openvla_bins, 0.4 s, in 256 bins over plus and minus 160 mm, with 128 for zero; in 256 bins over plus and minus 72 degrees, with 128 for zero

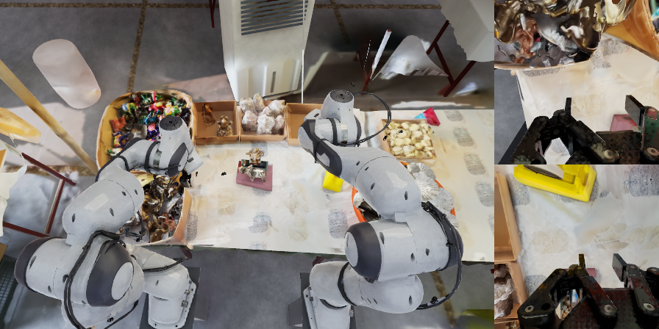R 278 -33 1160, 0 51 86, -6 86 -51, 43. L -223 49 1158, 0 50 87, 8 -86 50, 73. Camera 1250, 0 -50 -87

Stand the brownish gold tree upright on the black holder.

done
